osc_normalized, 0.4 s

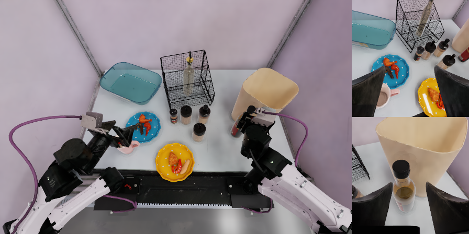R 238 -294 235, 92 -37 -9, -37 -93 1, 59. L 167 224 310, 93 -36 -10, -34 -92 19, 86. Camera -124 8 849, 51 3 -86, 1 -100 -3

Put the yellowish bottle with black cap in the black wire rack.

[0.104, -0.018, -0.010, -0.007, -0.009, 0.010, -0.39, 0.000, 0.000, 0.000, 0.000, 0.000, 0.000, -1.00]
